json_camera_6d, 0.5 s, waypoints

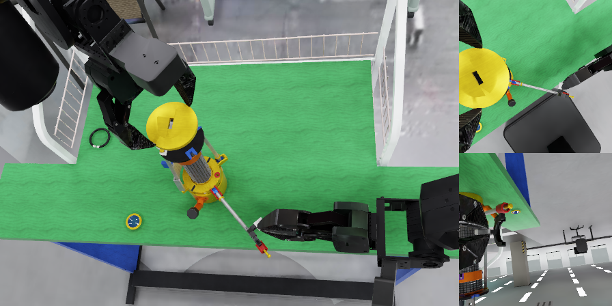R 58 121 748, -94 2 34, -29 -52 -80, 7. L -86 -39 682, 35 50 79, -62 76 -21, 80. Camera 874, -16 -39 -91
{"right": {"position": [0.058, 0.121, 0.748], "rotation": [-0.163, 0.852, -0.498, -0.293, -0.524, -0.800], "gripper": 0.007}, "left": {"position": [-0.086, -0.039, 0.682], "rotation": [0.708, 0.416, -0.571, -0.616, 0.759, -0.211], "gripper": 0.080}}

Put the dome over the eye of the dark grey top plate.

{"right": {"position": [0.054, 0.116, 0.749], "rotation": [-0.168, 0.843, -0.511, -0.296, -0.537, -0.790], "gripper": 0.000}, "left": {"position": [-0.086, -0.039, 0.682], "rotation": [0.708, 0.416, -0.571, -0.617, 0.758, -0.211], "gripper": 0.039}}
